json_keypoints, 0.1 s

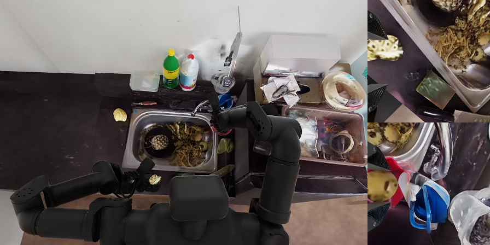R 528 -163 179, 43 -18 -88, 26 -91 31, 50. L 194 176 96, 16 -39 -91, -70 -69 18, 69. Camera 34 34 1329, 37 0 -93, 3 -100 1
{"right": {"points": [475.9, -141.7, 284.5, 519.1, -131.2, 167.7, 537.0, -195.4, 189.7]}, "left": {"points": [175.8, 222.2, 205.3, 163.4, 144.6, 104.2, 225.6, 206.6, 88.4]}}

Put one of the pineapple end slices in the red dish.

{"right": {"points": [482.6, -150.0, 269.6, 523.1, -139.0, 152.2, 538.7, -201.3, 170.8]}, "left": {"points": [175.5, 222.0, 205.2, 163.0, 144.2, 104.1, 225.7, 206.7, 88.3]}}
